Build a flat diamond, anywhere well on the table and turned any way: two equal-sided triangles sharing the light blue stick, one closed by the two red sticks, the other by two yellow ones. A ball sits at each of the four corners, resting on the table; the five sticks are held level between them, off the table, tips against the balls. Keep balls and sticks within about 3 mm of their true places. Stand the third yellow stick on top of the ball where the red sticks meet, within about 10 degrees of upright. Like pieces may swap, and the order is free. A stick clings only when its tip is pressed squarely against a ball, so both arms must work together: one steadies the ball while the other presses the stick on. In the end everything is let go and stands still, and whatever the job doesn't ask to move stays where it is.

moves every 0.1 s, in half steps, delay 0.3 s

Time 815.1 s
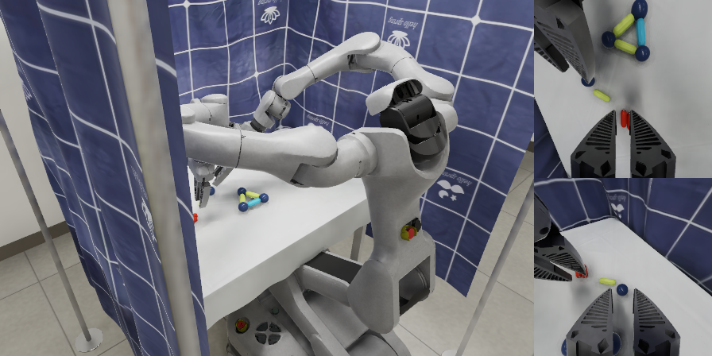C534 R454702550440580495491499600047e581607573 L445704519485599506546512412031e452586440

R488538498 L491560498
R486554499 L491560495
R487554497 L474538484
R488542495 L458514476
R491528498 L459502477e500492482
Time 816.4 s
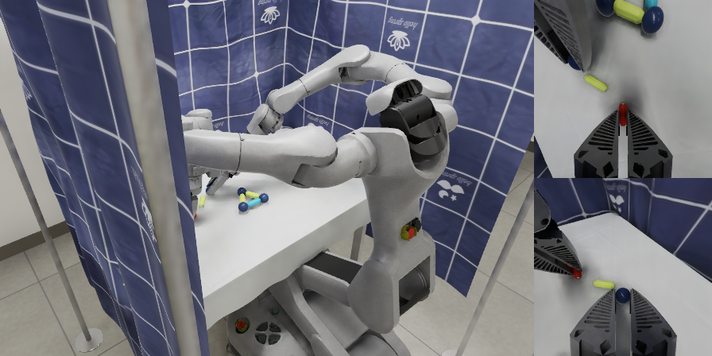C534 R448713549439579495492500600032e576615571 L435715516486599506547512413016e451589438

R506506499
R506498499 L501488498
R507490501 L501474498
R507468498 L500458500503510500490
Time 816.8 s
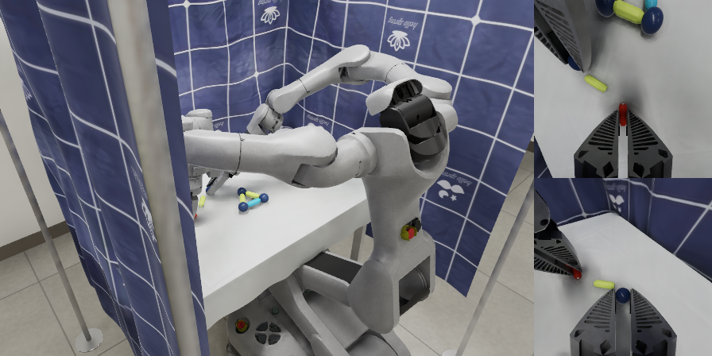C534 R448713550440579495492500600032e576615571 L435715516486599506547512413016e451589438

R503446497 L503450503506522502490
R505446475502500504490 L503458505509528502490
R514460452502500507490 L506470505510530500490
R510472454e516506508 L503482503507524501490
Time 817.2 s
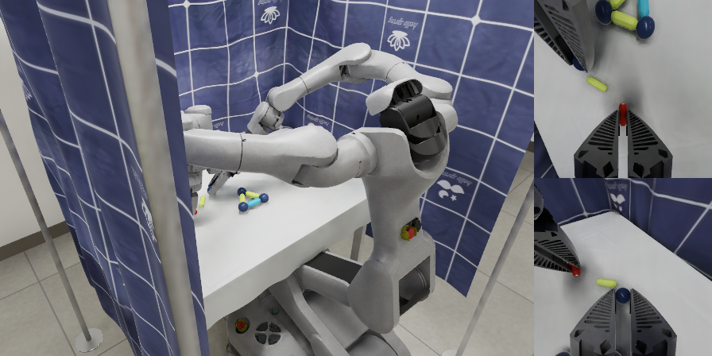C534 R449709548441580494491501600032e577613571 L436709515486599508541513410016e451587433

R508478452501500506490e513516506 L504486501507522501490e507488469
R523498441499500504490 L504488501507526501490e508490468
R523500434 L501476511510526503490
R518494434498502506490 L502484507509526502490
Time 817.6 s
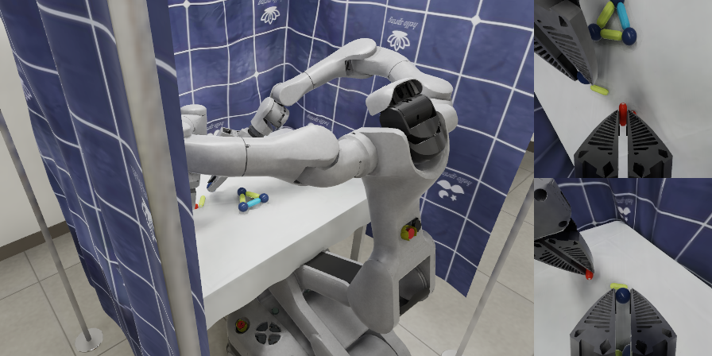C534 R451703539438578495492499600032e579612572 L438707514489598515524517404016e452586425

R516492430499502507490 L505490504509528502490
R516494433498500506490 L500492503509524502490
R510494441e497528497 L502492501507522501490e507494479
R507494451499500504490e494530495 L502492501506520499490e507488488
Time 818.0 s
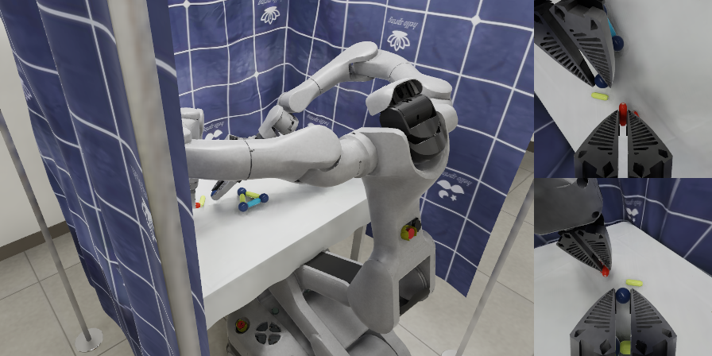C534 R456703526436576495492499600032e580615572 L439704516491597523504523403016e453586419

R510504459 L492482509507518504490
R504500467499500504490 L493490505505514504490
R500494472 L497496500503512503490
R498496483 L497496500502506501490
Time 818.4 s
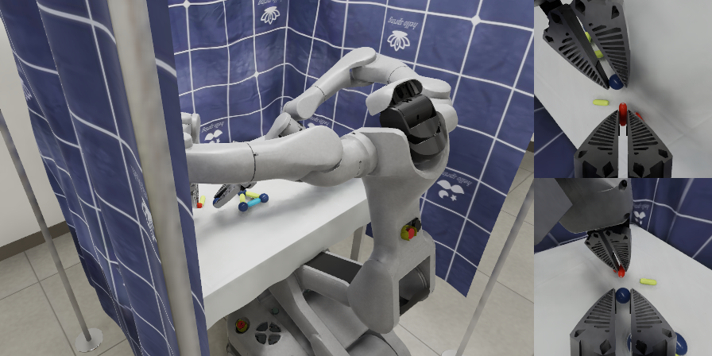C534 R459703516434575495492500600032e579619572 L440703516495596528490528404016e454586415

R491494492 L497496500503508500490e504484501
R484494497 L499496502504512501490e504482501
R484496497 L496486507506514502490
R488496495 L496490505503512503490
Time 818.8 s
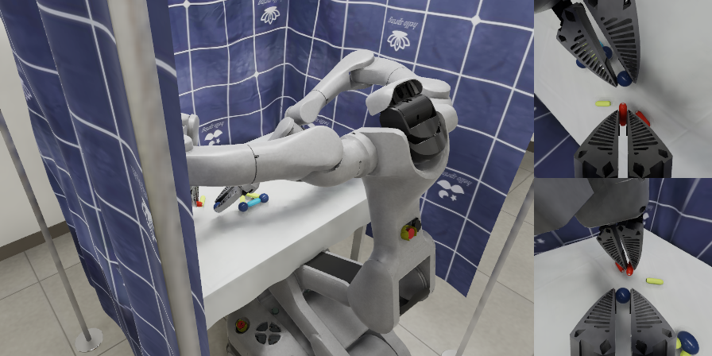C534 R459703513433574495492500600032e578620571 L441704515498595530484529406016e454586413

R488496495 L497496500503510503490
R487498497 L497496500503510503490
R488498498 L497496500503510500490e505484504
R494498498 L494498501502508501490e504482508
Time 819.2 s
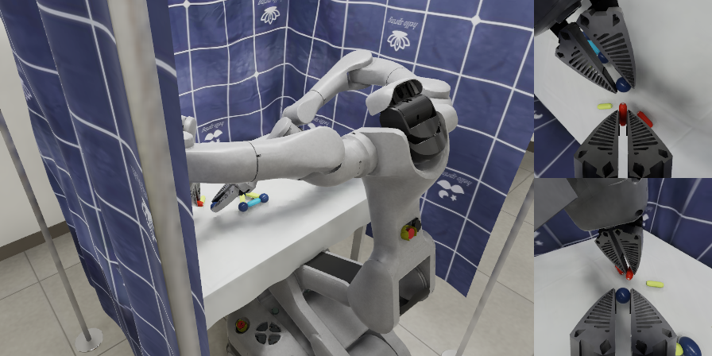C534 R456702513433574495492500600032e577620570 L442702516499594533476532408016e455585413

L492490504
L496496502
L496500499
L496500499
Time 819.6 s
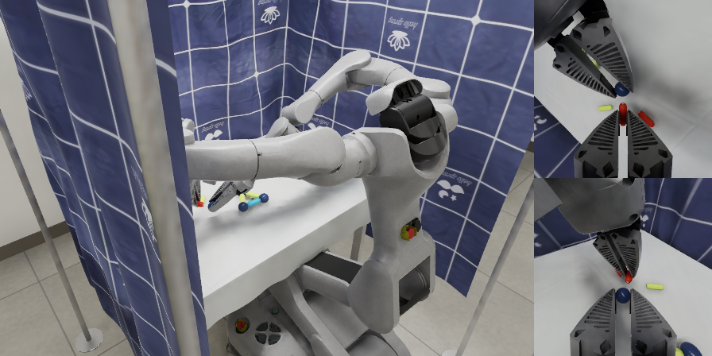C534 R455702513432574495492500600032e576620570 L442702516501594534471533410016e455583414

L496500499
hold
hold
hold
hold
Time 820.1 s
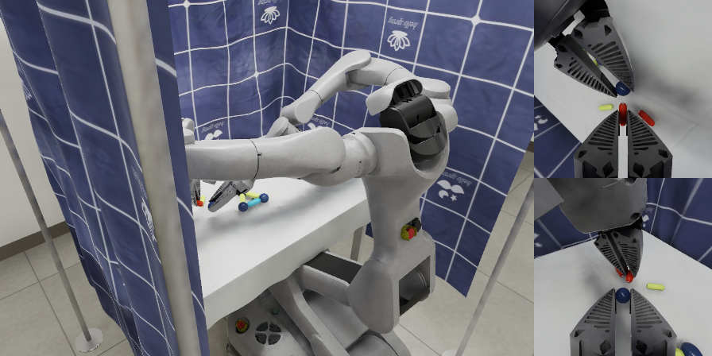C534 R455702512432574495492500600032e576620570 L441702516501594534471533410016e455583413

L506502499
L513506497
L511504499
L508502499
L510500498
L511502496
L510502498e504492498
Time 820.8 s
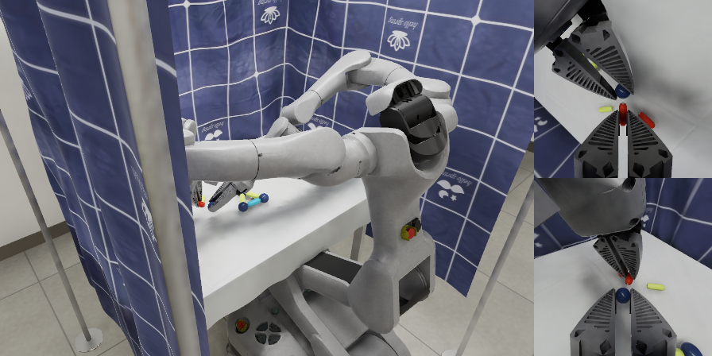C534 R455702512432574495492500600032e576620570 L443702516501594534471533410016e456584413

L510500498e504490498
L510494500
L510498500
L506500499
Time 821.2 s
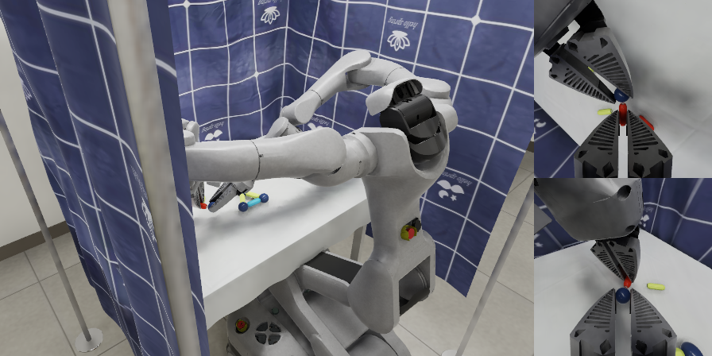C534 R455702512433574494492500600032e576620570 L445703515500594534471532410016e456584412

L506500499
L504500498
L504500498
L503500500
